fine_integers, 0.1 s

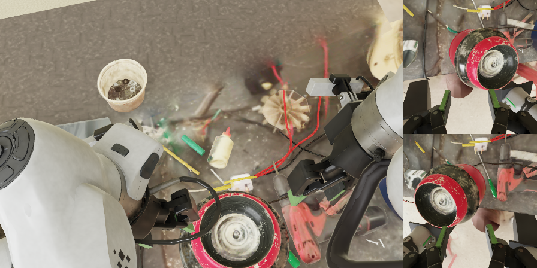R 338 -121 300, 0 33 -94, 0 -94 -33, 54. L 339 97 303, 0 -34 -94, -1 -94 34, 54. Camera 136 103 973, 45 -12 -88, -26 -96 0
33845,-12142,30040,-28004,62,54,5425,33940,9676,30286,27908,-65,68,5444

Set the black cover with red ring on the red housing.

done
